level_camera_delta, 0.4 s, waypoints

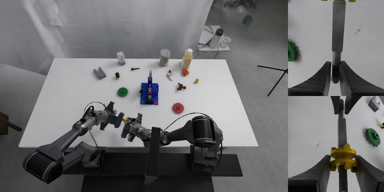R -75 838 341, -55 53 65, 35 -56 75, 33. L -168 829 375, 18 88 43, -35 47 -81, 10. Camera 927, 1 85 52, 100 -2 0

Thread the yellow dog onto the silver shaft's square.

R495501502498499500490 L501500499500499500490
